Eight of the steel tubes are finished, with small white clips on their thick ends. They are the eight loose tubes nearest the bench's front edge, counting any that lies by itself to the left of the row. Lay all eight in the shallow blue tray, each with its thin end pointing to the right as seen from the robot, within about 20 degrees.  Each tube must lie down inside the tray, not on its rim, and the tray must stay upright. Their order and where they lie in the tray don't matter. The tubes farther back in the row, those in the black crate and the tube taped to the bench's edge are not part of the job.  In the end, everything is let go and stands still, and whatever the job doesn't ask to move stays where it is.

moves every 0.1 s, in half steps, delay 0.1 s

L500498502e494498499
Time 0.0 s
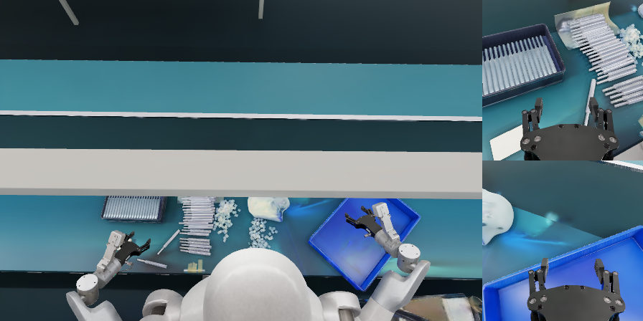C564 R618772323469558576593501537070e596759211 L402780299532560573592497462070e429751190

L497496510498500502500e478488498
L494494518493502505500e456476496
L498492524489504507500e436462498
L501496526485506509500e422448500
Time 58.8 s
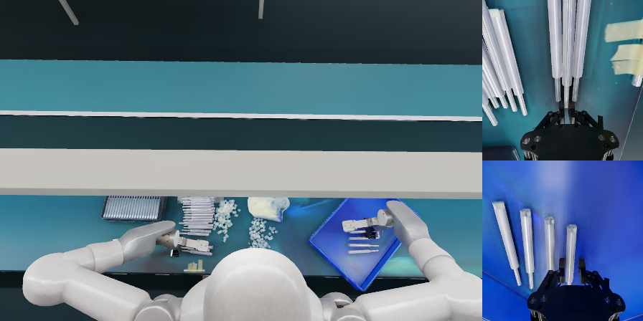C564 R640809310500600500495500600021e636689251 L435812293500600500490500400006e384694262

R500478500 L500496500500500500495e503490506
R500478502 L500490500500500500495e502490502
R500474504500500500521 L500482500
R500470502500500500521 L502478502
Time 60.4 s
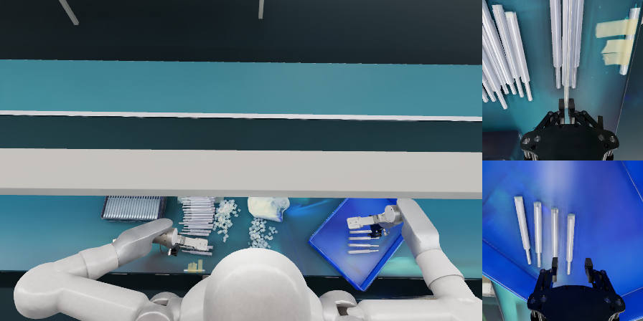C564 R640795310499600500495500600041e638693239 L435804293500600500490500401006e382692256

hold
hold
hold
R493494513504494498500e499496506
R463480551515474495500e498486516
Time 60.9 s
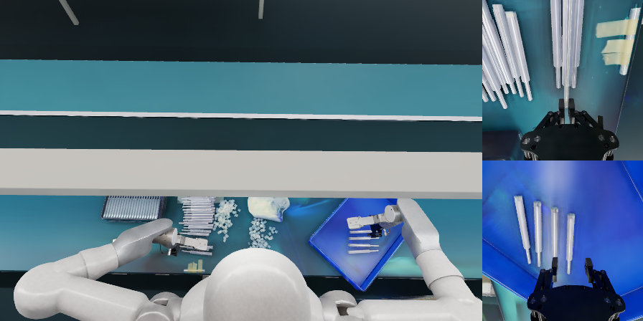C564 R639795310500600501494499600041e638693240 L435804293500600500490500400006e382692256

R412462598527444493500e495476534
R343446625537418494500e491470551
R267440617542398500500e485470565
R197438578543382510500e480476574
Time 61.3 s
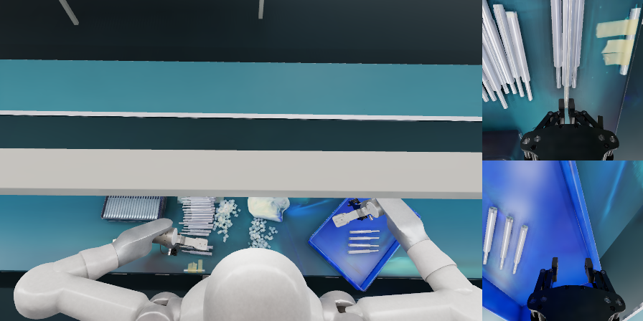C564 R623787328501598520460482590041e637689245 L435804293500600500490500400006e382692256

R298466526523426508500e485488549
R279466478519424514500e483494551
R201444438528396523500e475498568
R280462434514426518500e481500552
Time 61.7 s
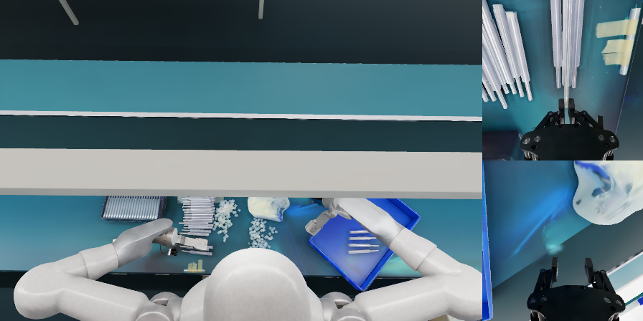C564 R565774337470588536415458530041e633686257 L435804293500600500490500400006e382692256

R315468399508434519500e481506546
R291448360514418525500e477510552
R304446335509418527500e475512552
R393470389502450516500e485512531
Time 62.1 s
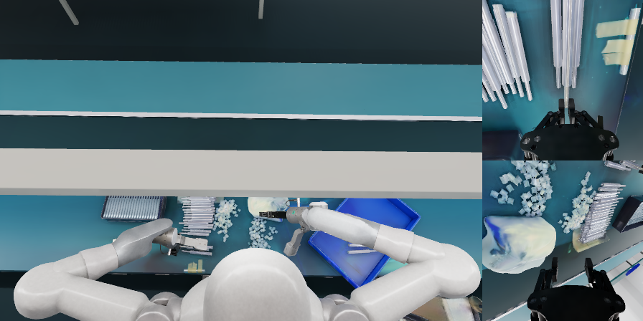C564 R522764315440577520421444477041e629686267 L435804293500600500490500400006e382692256

R461490450499480506500e493506513
R491500487
R498502496
hold
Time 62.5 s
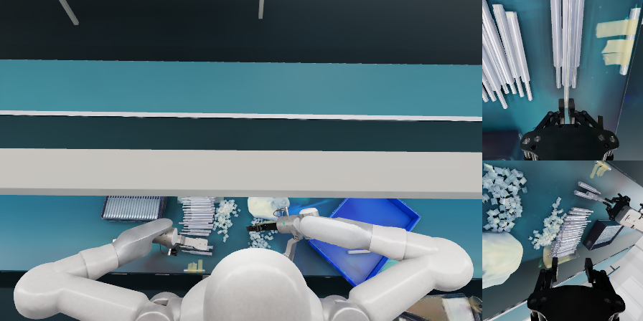C564 R513761305434574511428440465041e627688271 L435804293500600500490500400006e382692256

hold
L507496515506506499495e502498502
L527486555521522496495e503498510
L562468603539542490495e508496523
L605446631556560484495e513494533
L646420631564574478495e516492540
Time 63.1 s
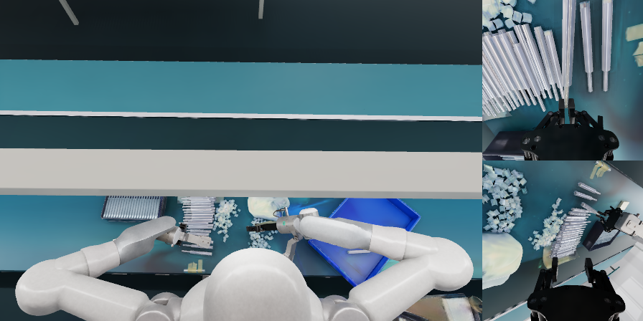C564 R513762305434574511428440465041e627688271 L444799309507598521470522407006e383692259

L682396607565584476495e520494544
L706378567563588474495e521498548
L711374517557588472495e523500547
L694384473549584473495e522500542
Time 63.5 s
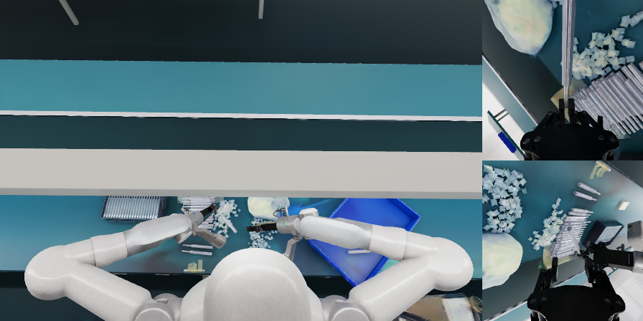C564 R513762305434574510428440465041e627688271 L482776329546575548436565460005e387691267

L656404447540574480495e520502536
L614428441528558485495e517502528
L567458456515534489495e510502517
L526486481506512497495e505500509
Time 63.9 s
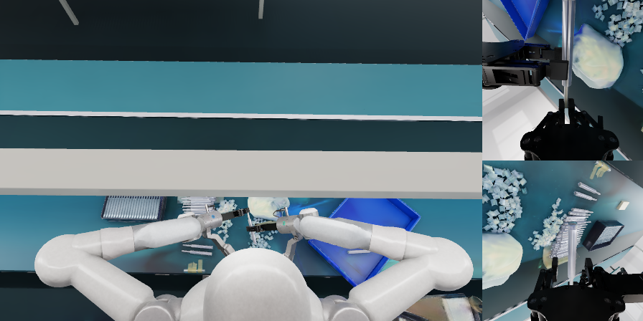C564 R513762305434574510428440465041e627688271 L510758321575555536438578510006e391691273

L509498491
L504500496
L502500496
hold
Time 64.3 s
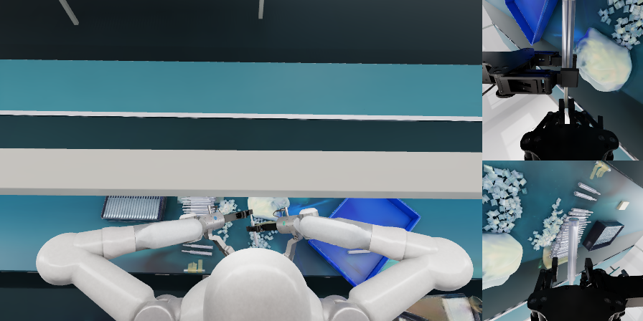C564 R513762305434574510428440465041e627688271 L512757319577554535439578513006e391691274

hold
R500500500500500500460
R500500500500500500460
R500500500500500500471
R500500500500500500489
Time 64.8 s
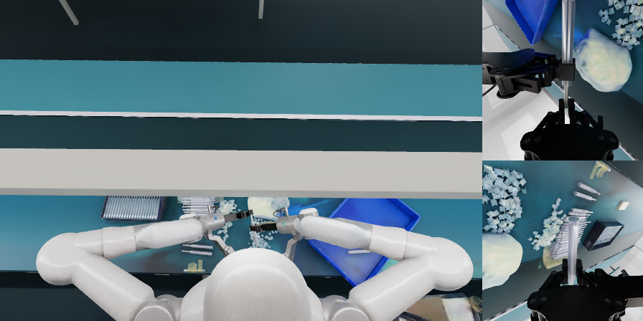C564 R513762305434574510428440465012e627688271 L512757319577554534439578513006e391691274

R500500500500500500489
R500500500500500500489
L500500500500502500514
L500500500500502500509
L500498500500500500506
hold
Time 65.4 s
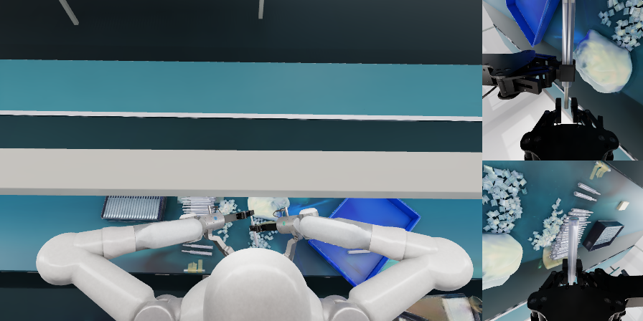C564 R513762305434574510428440465012e627688271 L512757319577554533440579514014e391691274

hold
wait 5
R511504513498506498490e500500498
R539518548495522493490e505498492
R587538595491542487490e510498483
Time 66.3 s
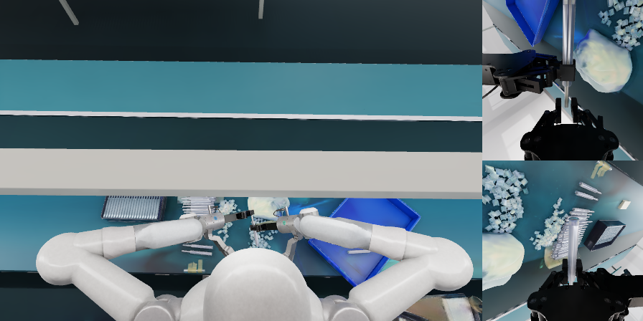C564 R513762305434574511427440466012e627688271 L512757319577554534439578513014e391691274

R640556627486562480490e515498473
R689566636480578476490e517498468
R737572624475588473490e518500462
R772572596470594475490e520502458
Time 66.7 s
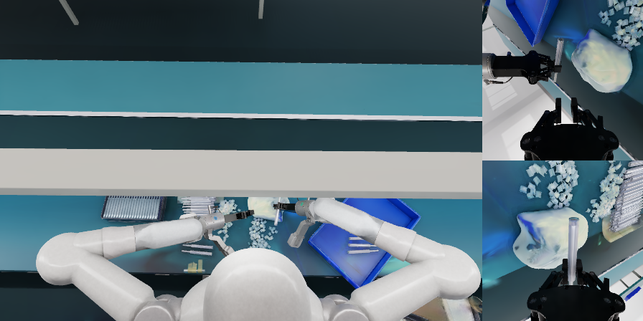C564 R546775330456586527413452514012e630687265 L512757319577554534439578513014e391691274

R792570554468600477490e519502454
R793562505466600480490e519504454
R773552461463594484490e517508455
R740540432465588488490e514510459
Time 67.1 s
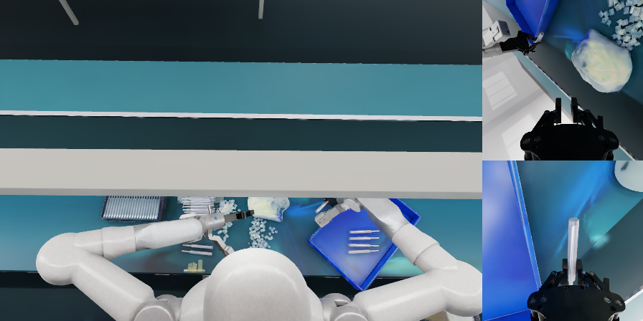C564 R603789337490597522441476577012e634688257 L512757319577554534439578513014e391691274

R697530417470578495490e512508463
R651520417476564498490e509508469
R608512430482548498490e506508477
R559506458490528501490e503506486
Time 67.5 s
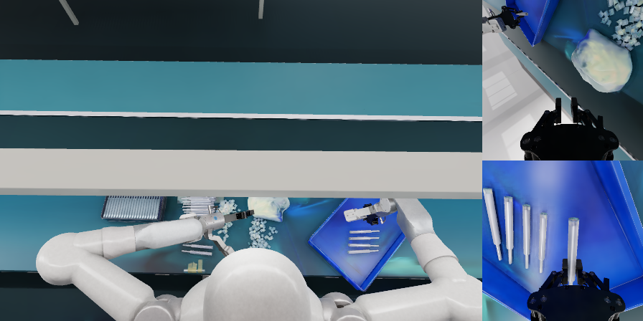C564 R640795321500600503486497599012e636690250 L512757319577554534439578513014e391691274

R524502482496512502490e501502494
R504500496
hold
hold
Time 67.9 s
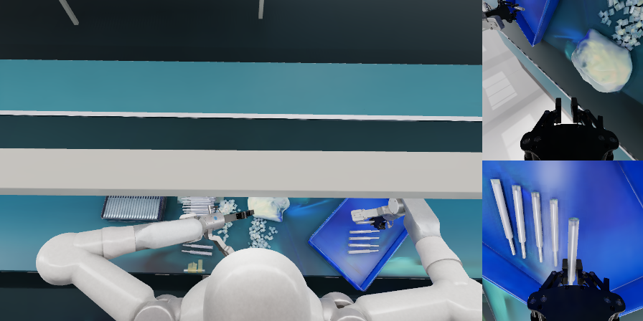C564 R645796317500600500495500600012e636690249 L512757319577554534439578513014e391691274

hold
L489508507496494502500e498500498
L461530526485476505500e495500491
L417564544475454510500e488502483
L373596543462434516500e483504472
L335620522450422521500e479504466
